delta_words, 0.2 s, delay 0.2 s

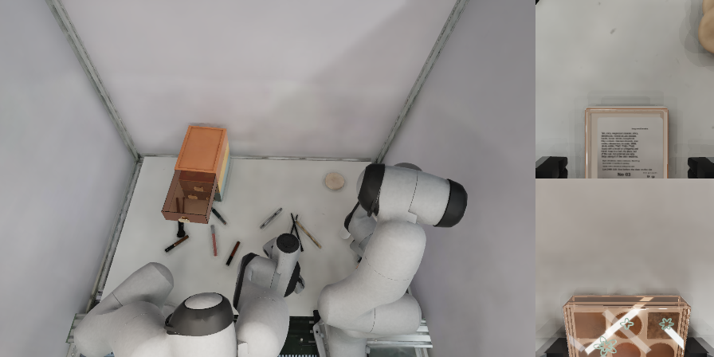R 418 1168 387, -17 97 -18, 73 0 -68, 63. L 80 1138 351, 0 100 0, -60 0 80, 77. Camera 1181, 2 83 56, 100 -2 0

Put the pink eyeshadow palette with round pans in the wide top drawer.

R left 1 up 31 away 6 tipaway 0 close 2 L tipaway 0 open 1
